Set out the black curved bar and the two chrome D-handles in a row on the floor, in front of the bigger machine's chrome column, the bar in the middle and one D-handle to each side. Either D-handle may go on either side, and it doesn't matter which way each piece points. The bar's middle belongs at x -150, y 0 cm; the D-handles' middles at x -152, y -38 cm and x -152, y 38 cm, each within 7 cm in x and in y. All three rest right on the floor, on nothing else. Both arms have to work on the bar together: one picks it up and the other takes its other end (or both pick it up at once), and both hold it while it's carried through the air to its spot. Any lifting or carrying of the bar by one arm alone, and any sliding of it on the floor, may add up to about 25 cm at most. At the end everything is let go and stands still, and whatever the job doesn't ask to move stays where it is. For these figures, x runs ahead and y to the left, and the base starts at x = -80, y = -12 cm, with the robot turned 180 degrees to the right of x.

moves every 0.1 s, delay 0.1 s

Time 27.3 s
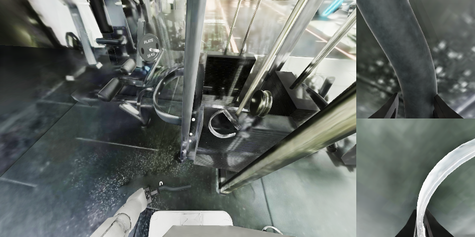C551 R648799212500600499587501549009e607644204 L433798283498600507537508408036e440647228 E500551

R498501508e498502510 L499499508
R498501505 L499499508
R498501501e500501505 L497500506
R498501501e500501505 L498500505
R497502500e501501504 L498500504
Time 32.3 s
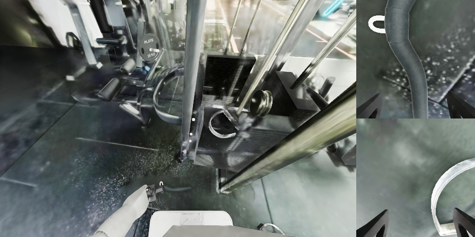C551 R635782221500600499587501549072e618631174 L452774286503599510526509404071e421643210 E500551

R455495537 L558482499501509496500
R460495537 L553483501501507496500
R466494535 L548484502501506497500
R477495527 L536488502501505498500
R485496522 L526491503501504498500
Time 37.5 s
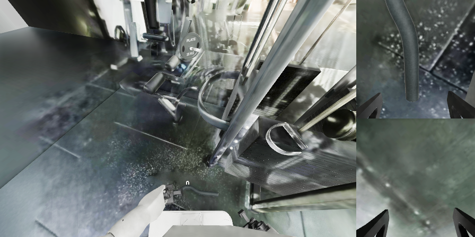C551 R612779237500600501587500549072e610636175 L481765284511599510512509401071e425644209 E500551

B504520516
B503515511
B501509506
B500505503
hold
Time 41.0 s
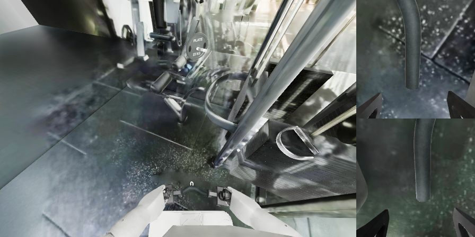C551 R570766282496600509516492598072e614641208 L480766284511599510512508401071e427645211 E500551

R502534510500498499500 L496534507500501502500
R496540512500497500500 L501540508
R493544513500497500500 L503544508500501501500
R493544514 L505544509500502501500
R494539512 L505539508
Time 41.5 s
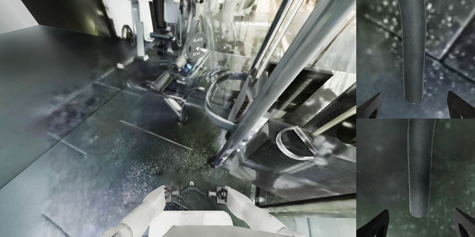C551 R574786286498600509512492599072e601646218 L477786286507599509510509401071e440648219 E500551

R493533510 L507532509
R492524507 L507523507
R492517505 L507516506
R493514503 L506514504
R496514504 L504514505
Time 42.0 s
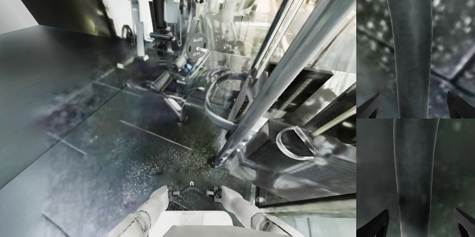C551 R573798288498600509512492599072e585648230 L478798288508599509509509401071e457649231 E500551

R496509503 L504508504
R492503504 L507501505
R492500503 L508499505
R496500502
R498501499 L498501499
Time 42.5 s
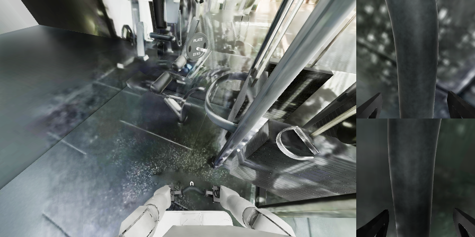C551 R571800289497600509512492599072e578648236 L481800289508599509509509401071e465648237 E500551

R498502499
R498502499 L498501500
R498501501
hold
hold
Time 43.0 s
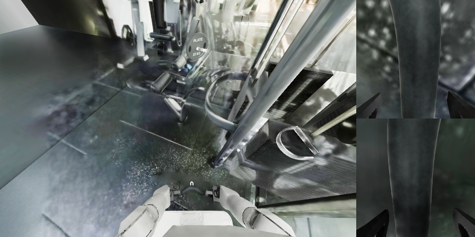C551 R571800289497600509512492599072e578648236 L480800289508599510509509401071e464648237 E500551

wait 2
R500501500500499500460 L501501501500500500460
R500501500500499500460 L501501500500500500460
R500501500500500500460 L500501500500500500460
R500501503501500500463 L499501500500500500464
R500501503501500500463 L500499497500500500465
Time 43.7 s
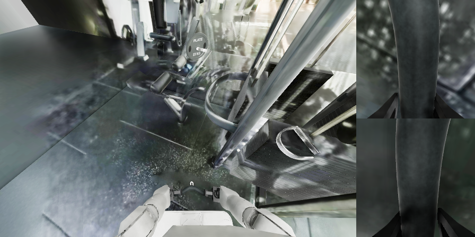C551 R571800288497600507511493599038e578648235 L480800289508599509509509401036e464648237 E500551

R501500503501500500463 L500499498500500500465
R502500503 Le506500505
R502501502 Le510499508
L502501499e508499509
R500501502 Le504498511
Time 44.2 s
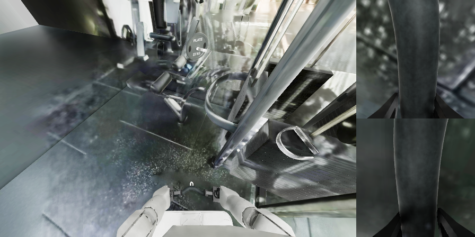C551 R571800288497600507512493599038e578648236 L480799288508599509511508401036e464648234 E500551

R500500503 Le504498511
R500500503 Le505498512
R501501502 L500501502e505498512
Le505498512
Le505498511
R500500503 Le505499511
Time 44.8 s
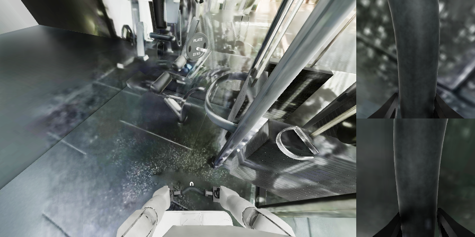C551 R571800288497600507512493599037e578648235 L480799288508599509510508401036e464648235 E500551

R500500503 Le504499510
R500501502 Le504499510
R499501502 Le504499510
R499501502 Le504499510
R500500503 Le504499510
R500492503 L500493500
R500491502 L500491500
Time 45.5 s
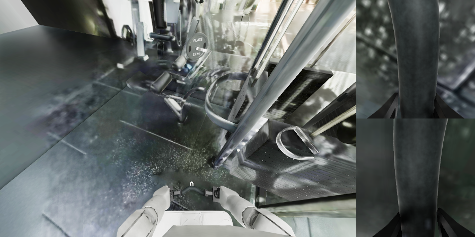C551 R571799288498600508513493599037e581648233 L479798289507599509510508401036e461649232 E500551

R500484503 L499485500
R501474499 L498476496
R502464501 L501466498
R501467499 L500468499
R501472501 L500473498
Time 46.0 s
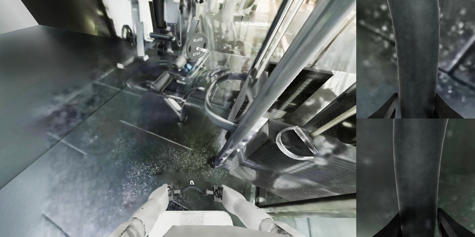C551 R571787287498600507513493599037e595647222 L479786288507599508509508401036e448649221 E500551

R501484503 L499485500
R500493504 L500495501
R500498503
R500499503
R500499503
R500499503
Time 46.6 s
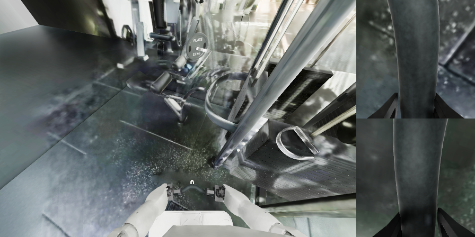C551 R571783287497600507513493599037e601646219 L479782288507599509509508401036e442649216 E500551

R500499502
R500500502
R500500502
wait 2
B497498496
B493495492
B489491488
B487488489
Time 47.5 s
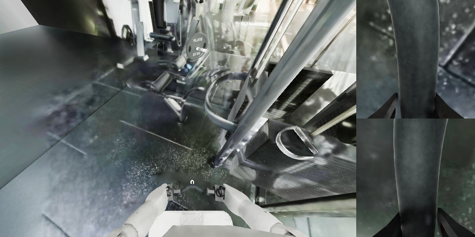C551 R571783288497600508512493599037e602646218 L479782288508599509510508401036e442649216 E500551

B485487487
B485487487
B485487487
B485487487
B485486487
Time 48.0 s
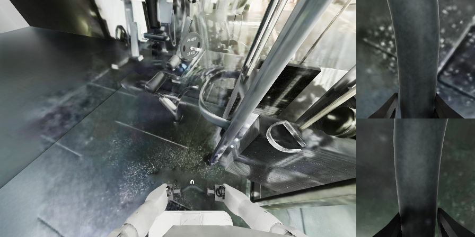C551 R571783288497600508512493599037e602646219 L479782288508599509510508401036e442649216 E500551

B486486487
B486486487
B486487487
B485487488
B485487488
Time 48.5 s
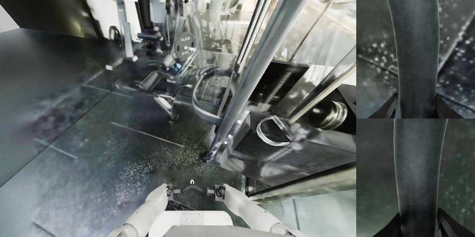C551 R571783288497600508512493599037e602646219 L479782288508599509510508401036e442649216 E500551

B485486487
B485486487
B485486487
B485486487
B485486487
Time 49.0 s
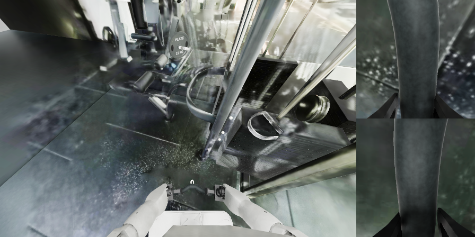C551 R571783288497600508512493599037e602646219 L480782288508599509510508401036e442649216 E500551

B485487487
B485487487
B486487487
B486486488
B486486488
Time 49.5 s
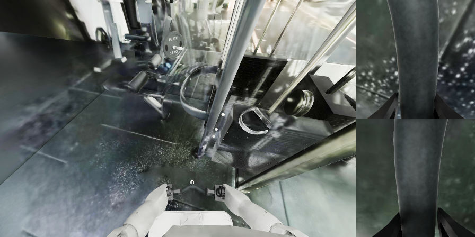C551 R571783288497600508512493599037e602646219 L480782288508599509510508401036e442649216 E500551

B485486488
B485486487
B485486487
B485486487
B485486487
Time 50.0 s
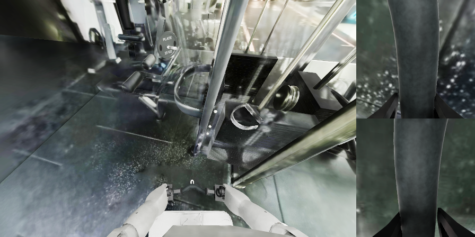C551 R571783288497600508512493599037e602646219 L480782288508599509510508401036e442649216 E500551

B485487487
B486487487
B486487487
B486486487
B485486487
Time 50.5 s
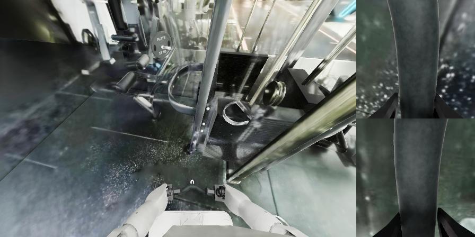C551 R571783288497600508512493599037e602646219 L480782288508599509510508401036e442649216 E500551

B485486488
B485486488
B485486488
B486486487
B486486487
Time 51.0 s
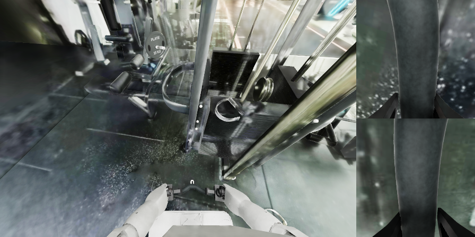C551 R571783288497600508512493599037e602646219 L480782288508599509510508401036e442649216 E500551

B486486487
B485486487
B485486487
B485486487
B485486487
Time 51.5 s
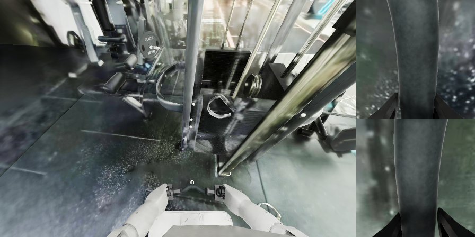C551 R571783288497600508512493599037e602646219 L480782288508599509510508401036e442649216 E500551

B485486487
B485486487
B486486487
B486486487
B486486488
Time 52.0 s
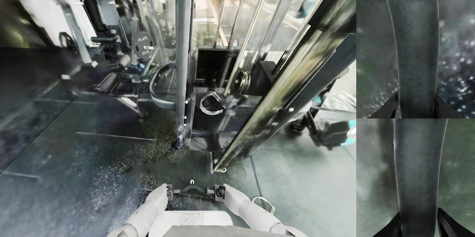C551 R571783288497600508512493599037e602646219 L480782288508599509510508401036e442649216 E500551

B486486488
B485486487
B485486487
B485486487
B485486487
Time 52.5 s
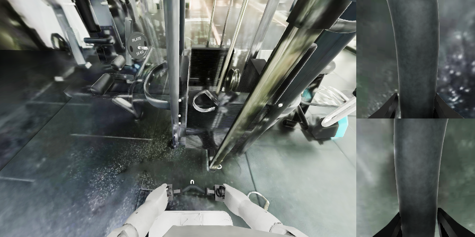C551 R571783288497600508512493599037e602646219 L480782288508599509510508401036e442649216 E500551

B486486487
B486486487
B486487487
B486487488
B485486488
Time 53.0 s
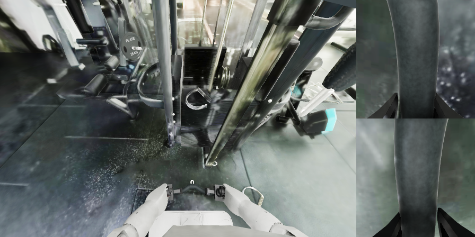C551 R571783288497600508512493599037e602646219 L480782288508599509510508401036e442649216 E500551

B485486487
B485486487
B485486487
B486486487
B486486487
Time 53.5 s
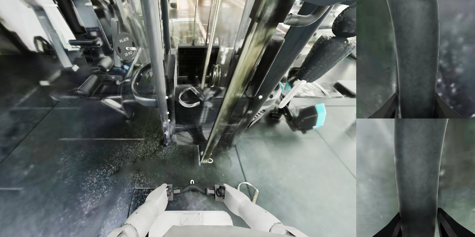C551 R571783288497600508512493599037e602646219 L480782288508599509510508401036e442649216 E500551

B486486487
B489489491
B493493495
B496496498
hold
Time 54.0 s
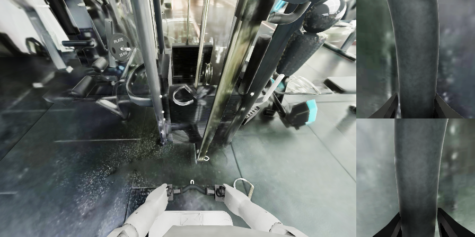C551 R571783288497600508512493599037e601646219 L480782288508599509510508401036e442649216 E500551

hold
hold
R508506503 L508505502
R517510507500499499490 L517509504500499500490
R521517510 L523516507
R523520512 L521520507
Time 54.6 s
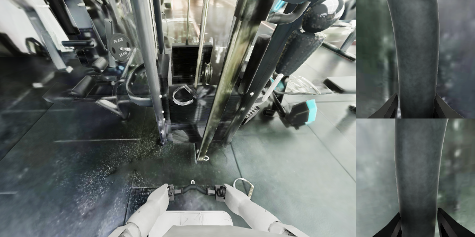C551 R575786289496600507511493599038e600646222 L483785288508599509511508401036e447649219 E500551

R518518511500499499490 L518518508500499500490
R512513508 L513512506
R506511507 L508512505
R503511505 L504512504
R502511503 L505511503
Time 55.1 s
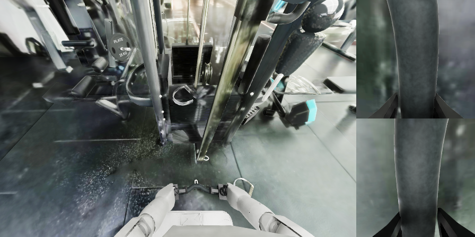C551 R581794291497600508510493599038e593647230 L489793290508599509511508401036e460650227 E500551

R502510503 L503510501
R501507503 L503508502
R501506504 L502507502
R501507504 L502507503
R499508504 L502508501
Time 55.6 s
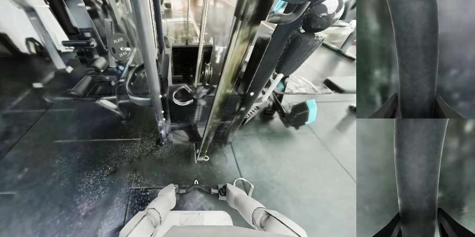C551 R581798291497600508510493599038e586647235 L490797290508599509511508401036e466648233 E500551

R500505503 L503505502
R500502503 L503502502
R500500504 L502500502
R500500503
hold
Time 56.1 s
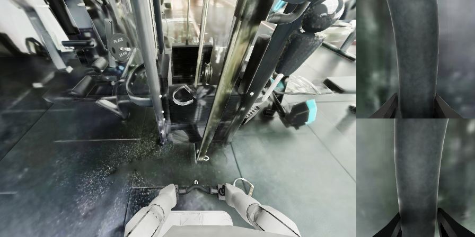C551 R581799292497600508510493599038e582647238 L490798290508599509511508401036e470648237 E500551

hold
L502501499
L501501499
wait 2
L501502499
L501502499
hold
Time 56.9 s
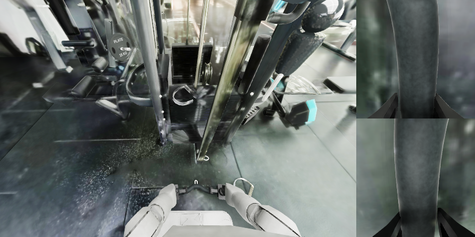C551 R581799292497600507509493599038e582647239 L490798290508599508512508401036e470648237 E500551

L498501501
L498501501
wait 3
R501501500500500500536 L499501501500500500514
R501501500500500500536 L500501500500500500511
R501501500501500500531 L500501500500499500509
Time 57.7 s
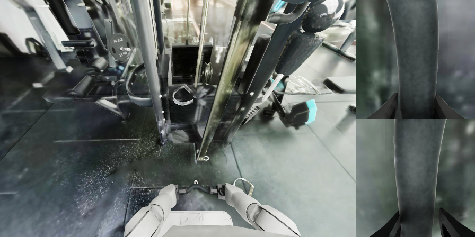C551 R581798293497600508509492599061e582647239 L489798291507599509508509401045e470648237 E500551

R499502496500501501511 L499501499499497500500
R499504492
R499503494
R499502496
R500502497 L501501499
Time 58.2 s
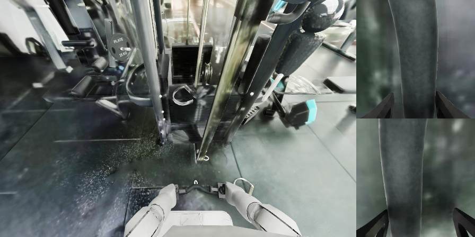C551 R582798294497600509509491599071e583647239 L489798291507599509510508401045e468648236 E500551

R498499497 L500491498
R499496497 L499481498
R501491497 L497471499e450509456
R506494496 L487477489e456506463
R507493496 L486471487e456502464
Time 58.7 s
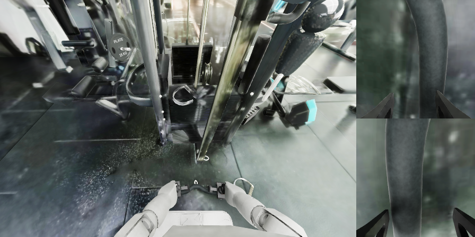C551 R580795294496599509509491599071e588647234 L492787294508599510511509401045e458649227 E500551

R505496497 L491479491
R500491498 L496468500501502500500
R502493498 L497477500
R502490497 L504461509501503499500
R505487497 L496452509499503501500
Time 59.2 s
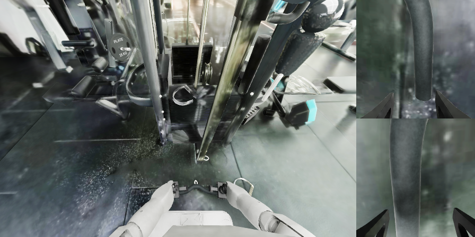C551 R580791294497600509509491599071e596646228 L490773292508599507509507401045e441649217 E500551

R504484497 L497440518501504501500
R504483498 L495442516501504502500
R502483498 L496442517501504501500
R501483499500502500500 L498441516501505501500
R500483499500505501500 L498439519501504501500
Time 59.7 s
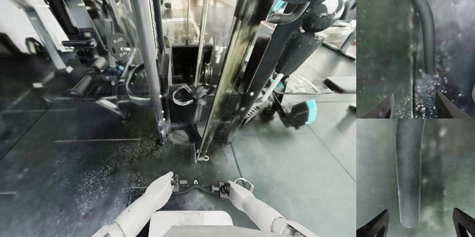C551 R581782293497600509510491599071e605645222 L491743298507600506502505400045e426644217 E500551

R499483499501507502500 L497439522501504501500
R499484498501507503500 L498440521501504501500
R499485496500507503500 L498440521502504502500
R499485497500508502500 L499439520502504501500e486492517
R497484500500508502500 L499439521501504501500e490494517
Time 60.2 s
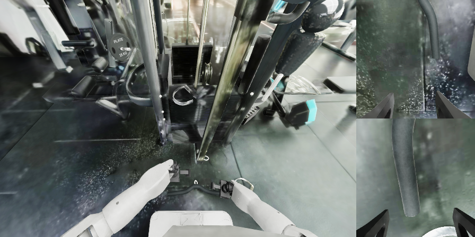C551 R580773294494599511524491597071e610643215 L491712306506600505495505400045e415639226 E500551

R496483500500507503500 L500440520501504501500
R496483500501507503500 L502440519501505501500
R498484499501508502500 L500438521502504501500
R498486497500507502500 L499438523502503501500
R496486499500507503500 L499439522502503501500
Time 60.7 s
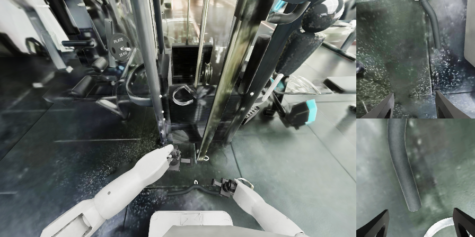C551 R578764295491599513538492592071e613642209 L492681314505600503488503401045e410633239 E500551

R497486500500507502500 L500439523502503501500
R498486501501506502500 L501439524501503501500
R496485500501506502500 L501439526501504501500
R497485499501507502500 L501438528502504501500
R496485500500508503500 L499433532501504501500e474430570
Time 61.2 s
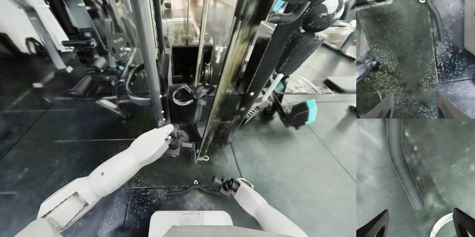C551 R576756296488598515549492587071e614641204 L494656322505600503483503402045e407623257 E500551

R496485500500508503500 L498421540501504502500e476418576
R495483501501508502500 L500409548501505502500e481407582
R494482500501508503500 L501400556501506502500e486396585
R493481499501508504500 L502393565501507503500e491387587
R493481499501509503500 L502386574500507503500e497378588
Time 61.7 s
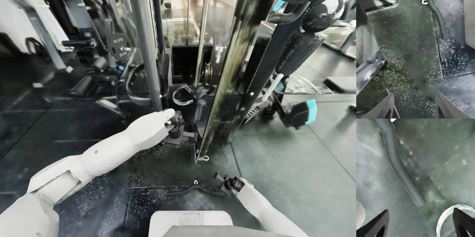C551 R575747297486597518562494578071e614640198 L495641329505600502477503403045e402608273 E500551

R492480500501510503500 L502382586500508503500e506374588
R491479500501510504500 L504376598500509503500e515371587
R490478500501510504500 L506376611500510503500e526371586
R491478500501510504500e481504481 L508376623501511503500e537372585
R492480500500510504500e479505482 L510382631501511503500e547377582
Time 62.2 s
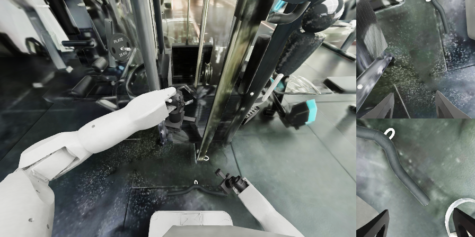C551 R574735299485596523576496565071e610641191 L495628342503600500473501404045e403591287 E500551

R489482499500509504500 L512386639501511503500e558381579
R490487498500506503500 L511394636501510503500e560388572
R494492499500504502500 L511402631502509502500e561395565
R499497500 L509412614502508501500e554410554
L508423595503506501500e547424543
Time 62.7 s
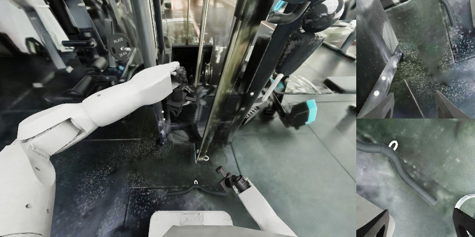C551 R570729299483596524582500558071e604642186 L497614363500600498466498406045e411573300 E500551

L507436574503504500500e537440532
L505451552503503500500e527456522
L504468531503501500500e516474512
L503487511
L502503499
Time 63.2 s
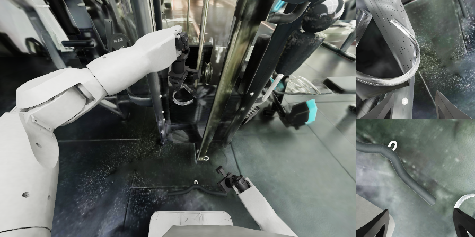C551 R570729299483596525582499558071e604642186 L499595382501600503462503408045e420557308 E500551

L499510498
L499506499
hold
hold
hold
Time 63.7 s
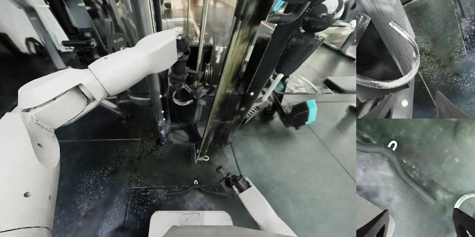C551 R570729299483595525582499557071e604642186 L499598382500600501462501408045e420558308 E500551

L500511499
L501521497
L501535494e495504498
L500545492498501500500e495505497
L498538494
L500527499
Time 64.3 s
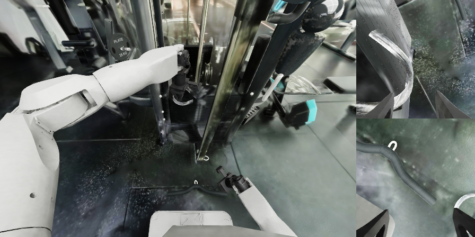C551 R570729299483595525582499557071e604642186 L500615378500600499462499408045e419560308 E500551

L500522499
L500518500e500498500
L500516500e500496501
L499515499
L501503503
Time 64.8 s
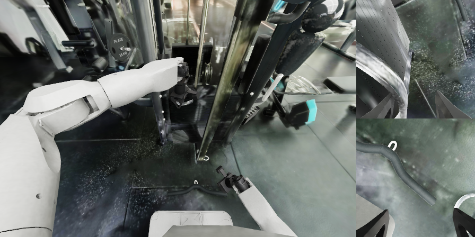C551 R570729299483595525582499557071e604642186 L500624378500600498462498408045e418563307 E500551

L501501503
L500500502
hold
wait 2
L500501501501500500460
L500501501501500500460
